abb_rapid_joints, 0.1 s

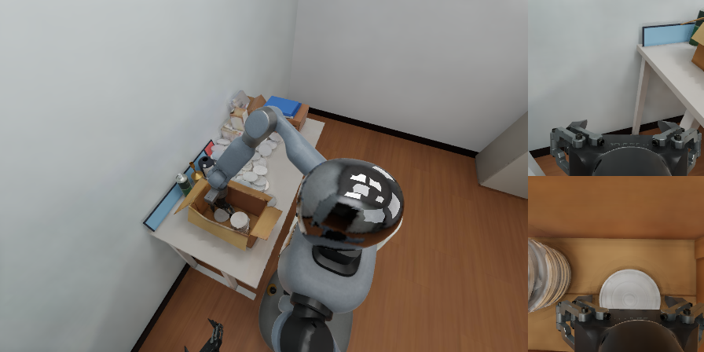R joints -128 -71 53 86 74 -11 -30, 493 -154 7, 1 16 -99, 100 -2 0, 103. L joints 108 -80 -72 -136 -13 35 44, 306 318 113, 78 -23 -57, -28 -96 1, 103. Camera 78 240 1071, 24 -55 -80, -92 -40 0
T_ROB_R: MoveAbsJ [-128.4,-71.2,52.6,85.8,74.2,-11.4,-29.7], vmax, fine, tool0;
T_ROB_R: g_MoveTo 102.7;
T_ROB_L: MoveAbsJ [108.1,-80.2,-72.3,-136.2,-13.4,34.8,44.3], vmax, fine, tool0;
T_ROB_L: g_MoveTo 103.2;

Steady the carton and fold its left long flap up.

T_ROB_R: MoveAbsJ [-128.8,-71.2,52.6,85.5,74.0,-11.3,-29.6], vmax, fine, tool0;
T_ROB_R: g_MoveTo 103.2;
